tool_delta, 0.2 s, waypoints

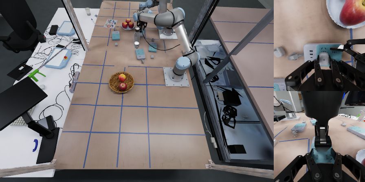R 91 980 1511, -16 49 -86, -98 0 19, 68. L 90 982 1482, 0 100 -1, 19 1 98, 36. Camera 1024, 3 87 49, 100 -4 0

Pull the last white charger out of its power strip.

R500500500500500500499 L500500494500500500464
